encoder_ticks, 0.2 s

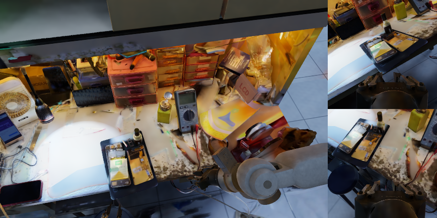R joints -13 46 -61 126 107 -20 62, 369 -19 97, 44 31 -85, 39 -91 -13, 29. L joints 84 -19 16 -111 -31 -5 -29, 385 261 17, 82 -28 -51, -49 -80 -35, 28. Camera 141 164 923, 53 -19 -83, -34 -94 0
1898,2566,1353,3476,3264,1816,2750,29,3009,1834,2233,790,1691,1992,1722,28

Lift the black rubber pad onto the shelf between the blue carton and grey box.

1898,2553,1355,3488,3257,1807,2748,29,3008,1809,2254,824,1812,1986,1689,28
